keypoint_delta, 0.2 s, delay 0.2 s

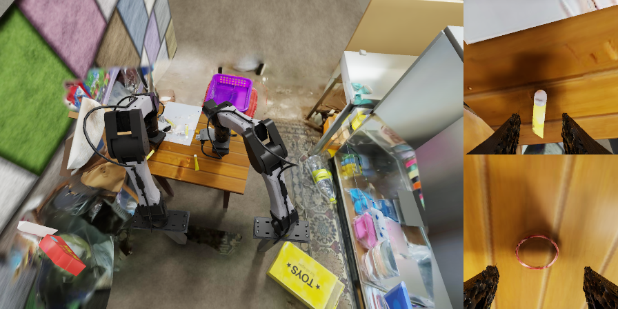R -20 922 512, -1 100 -2, 9 2 100, 72. L -316 915 506, -16 96 -22, 89 4 -46, 37. Camera 949, 2 89 46, 100 -2 0

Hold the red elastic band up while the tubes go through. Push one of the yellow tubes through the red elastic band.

R496523495503498499501501490 L498518497495501506504501503
